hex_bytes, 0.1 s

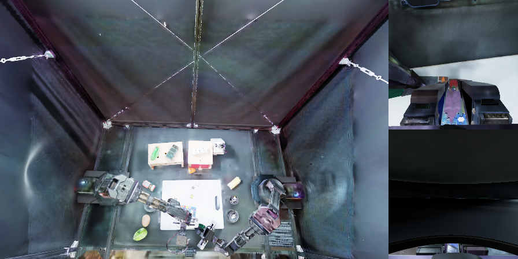R 42 1232 15, -77 34 54, -57 1 -82, 0. L -10 1225 18, -2 99 -16, -99 0 11, 11. Camera 1252, 3 90 44, 100 -4 0

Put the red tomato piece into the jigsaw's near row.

800800800800800800FFF7FB7FD7FF800800800E87
